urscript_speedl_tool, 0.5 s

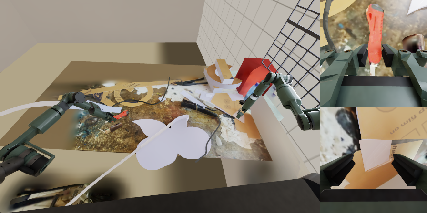R 584 785 615, -3 100 2, 75 1 66, 75. L -331 797 592, 41 87 28, 56 0 -83, 30. Base. Head -6 49. Camera 821, 0 75 66, 100 -1 0

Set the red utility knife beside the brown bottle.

speedl(in_tool([0.000, 0.012, 0.046, -0.01, -0.01, -0.07]), a=5) # right
rq_move(1) # right
speedl(in_tool([0.014, -0.002, -0.003, 0.01, 0.00, -0.01]), a=5) # left
rq_move(62) # left
set_base([0.000, 0.000, 0.000])
set_head([0.00, 0.00])
